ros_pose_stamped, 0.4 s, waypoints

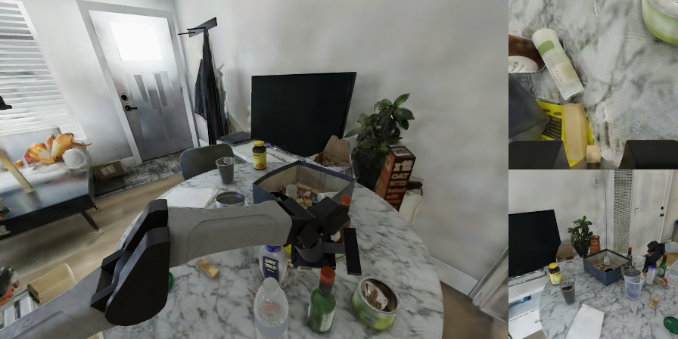R 570 -202 41, 49 -1 -87, -80 -41 -44, 12. Camera 224 -354 511, 67 59 -45, 64 -77 -5
pose: {position: {x: 0.5702, y: -0.2023, z: 0.0408}, orientation: {x: -0.811, y: 0.528, z: -0.212, w: 0.134}}
gripper: {position: 0.0118}

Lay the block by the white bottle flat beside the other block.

pose: {position: {x: 0.5804, y: -0.1793, z: 0.1681}, orientation: {x: -0.776, y: 0.533, z: -0.290, w: 0.175}}
gripper: {position: 0.0000}
